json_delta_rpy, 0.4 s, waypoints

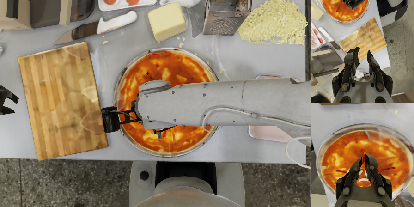R 280 150 34, -7 34 -94, 98 18 0, 6. L 300 409 282, -15 -41 -90, -94 34 0, 20. Camera 302 11 833, -1 11 -99, 0 -99 -11

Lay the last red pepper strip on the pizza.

{"right": {"position": {"x": 2.3, "y": 0.4, "z": -9.0}, "rotation": {"roll": 0.0, "pitch": -0.1, "yaw": -0.3}, "grip": 0.00}, "left": {"position": {"x": -0.1, "y": 0.0, "z": -0.1}}}
